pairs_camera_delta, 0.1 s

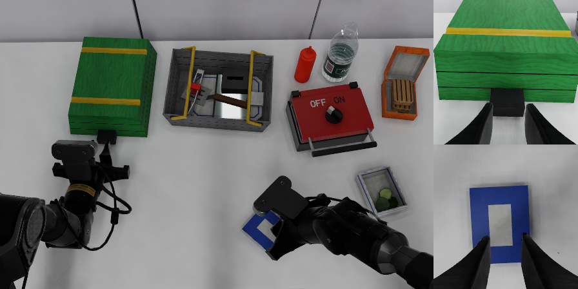R 121 151 869, -27 17 95, 70 -64 32, 25. L -239 5 956, 4 -64 77, 100 4 -2, 25. Camera 924, 0 -43 -90

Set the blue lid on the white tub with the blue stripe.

R: position x=+2 y=+9 z=-2 rotation rx=+0.6 ry=-0.3 rz=-2.0 grip=-1 | L: position x=-1 y=+2 z=+0 rotation rx=-0.3 ry=-0.1 rz=-0.1 grip=-1
